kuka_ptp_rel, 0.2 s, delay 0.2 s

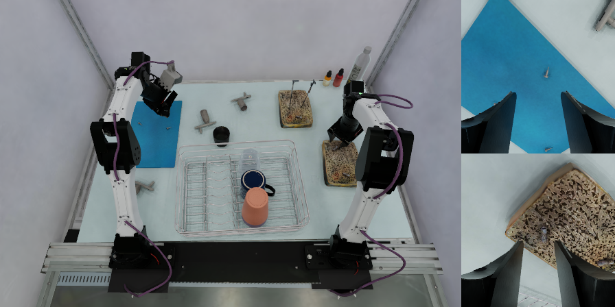R joints -8 115 88 -52 9 41, 396 -364 60, 19 -18 -97, -76 -65 -2, 35. L joints 1 133 126 -61 18 43, 521 284 109, 36 -30 -88, -71 -70 -5, 52. Camera -177 1 952, 51 3 -86, 1 -100 -3

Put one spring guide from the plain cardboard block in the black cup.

R: PTP_REL {A1 -0.02, A2 -0.12, A3 -0.59, A4 0.55, A5 0.01, A6 0.10}
R: GRIP(34.7)
L: PTP_REL {A1 0.04, A2 -0.01, A3 -1.42, A4 1.55, A5 0.13, A6 -0.43}
L: GRIP(34.1)
